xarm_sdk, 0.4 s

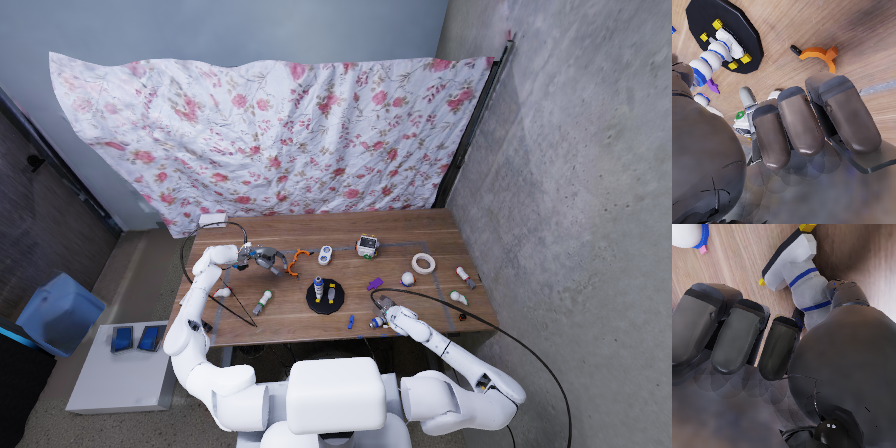R 399 -256 23, 10 -49 -87, -92 -38 11, 30, tips -45 -136 236, -46 -178 241, -20 -140 138, -1 -142 133, 16 -149 128. L 556 201 188, -50 -42 -76, 87 -22 -45, 47, tips -90 134 213, -89 194 219, -43 152 124, -25 150 119, -8 162 111. Camera -118 13 1284, 65 -4 -76, -6 -100 1
right.set_servo_cartesian([399.4, -256.0, 22.8, 172.9, -29.0, -63.8])
right.set_gripper_position(274)
right.move_thumb(-44.8, -135.9, 236.0)
right.move_index(-46.1, -177.6, 240.8)
right.move_middle(-19.6, -140.0, 138.0)
right.move_ring(-1.0, -141.8, 133.2)
right.move_little(16.1, -149.3, 128.0)
left.set_servo_cartesian([556.1, 200.9, 188.3, -149.5, 28.1, 91.1])
left.set_gripper_position(421)
left.move_thumb(-90.2, 134.0, 213.5)
left.move_index(-88.9, 194.3, 218.8)
left.move_middle(-42.8, 152.4, 124.1)
left.move_ring(-25.0, 150.0, 118.6)
left.move_little(-8.5, 161.7, 111.4)

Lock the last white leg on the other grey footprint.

right.set_servo_cartesian([399.3, -249.6, 49.2, 173.8, -26.2, -64.4])
right.set_gripper_position(0)
right.move_thumb(-44.9, -135.7, 236.1)
left.set_servo_cartesian([556.0, 200.8, 188.2, -149.5, 28.1, 91.0])
left.set_gripper_position(445)
left.move_thumb(-90.2, 134.2, 213.5)
left.move_index(-88.7, 193.9, 218.8)
